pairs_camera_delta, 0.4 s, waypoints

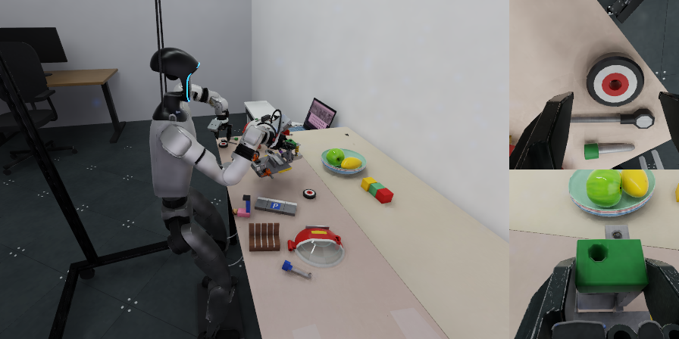R 133 -94 961, 77 15 62, 44 57 -69, 40. L -158 -154 1278, -1 85 52, -88 -25 40, 60. Camera 587, 0 -85 -53

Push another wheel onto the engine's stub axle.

R: position x=+0 y=+0 z=+0 rotation rx=+0.0 ry=-0.1 rz=+0.1 grip=-40 | L: position x=-1 y=+21 z=+16 rotation rx=+0.4 ry=-0.1 rz=-0.1 grip=+1
